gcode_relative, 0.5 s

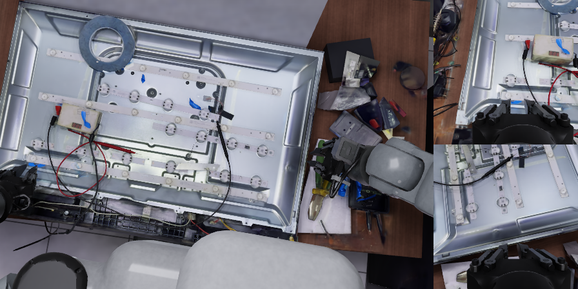R 323 -165 129, 12 35 -93, 98 -19 5, 19. L 193 453 126, 49 2 -87, 5 -100 1, 25. Camera 108 13 1361, 17 3 -99, 17 -99 0

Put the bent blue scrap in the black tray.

T1 G91 G1 X20.2 Y69.7 Z0.9 A1.9 B-1.2 C-5.9 S19.3
T2 G91 G1 X-4.9 Y2.8 Z-7.1 A0.0 B-0.1 C-1.3 S25.3
